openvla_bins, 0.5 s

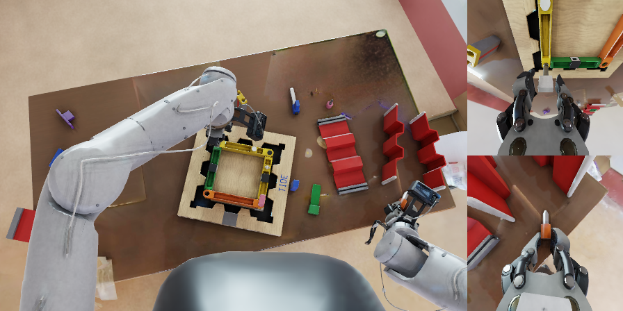R 481 147 983, 40 -35 84, 81 56 -16, 18. L -43 -53 944, -1 29 96, -20 94 -28, 38. Camera 1005, 0 -28 -96

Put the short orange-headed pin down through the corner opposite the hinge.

128 128 128 128 128 128 0 127 128 127 128 128 128 82
